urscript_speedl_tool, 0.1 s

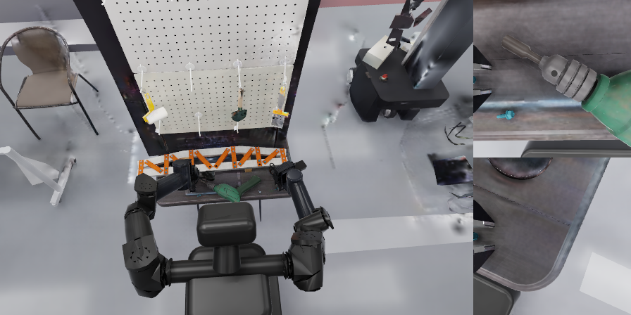R 218 1436 624, 2 100 1, 47 0 -88, 19. L -239 1434 617, 3 100 0, 2 0 -100, 19. Camera 1452, -1 87 49, 100 1 0

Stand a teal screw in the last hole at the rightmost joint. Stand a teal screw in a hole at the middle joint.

speedl(in_tool([0.000, 0.000, 0.000, 0.00, 0.00, 0.00]), a=5) # right
rq_move(206) # right
speedl(in_tool([0.000, 0.002, -0.003, 0.00, 0.00, 0.00]), a=5) # left
rq_move(207) # left
